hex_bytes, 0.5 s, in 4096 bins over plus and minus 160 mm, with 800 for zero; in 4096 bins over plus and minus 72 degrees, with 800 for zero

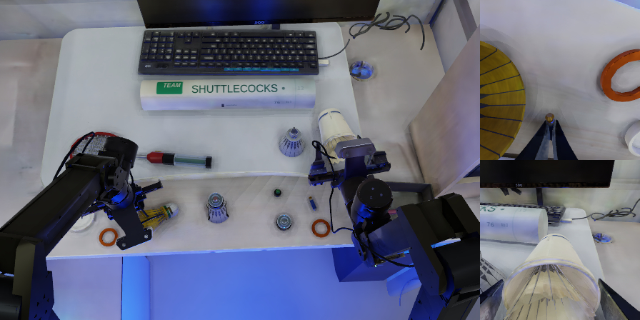R 206 814 428, -17 14 98, 99 -1 17, 87. L -249 899 318, -5 99 11, -93 0 -37, 7. Camera 909, 0 90 43, 100 1 0

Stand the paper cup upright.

80A7F77FF8007F6802111800800800800800800FFF
